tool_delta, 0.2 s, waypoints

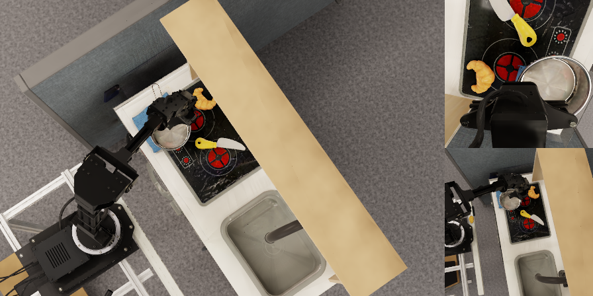R -95 1588 353, 1 100 3, -67 3 -74, 6. Camera 1662, 0 99 17, 100 0 0

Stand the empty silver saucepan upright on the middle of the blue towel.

R482499509499501498494
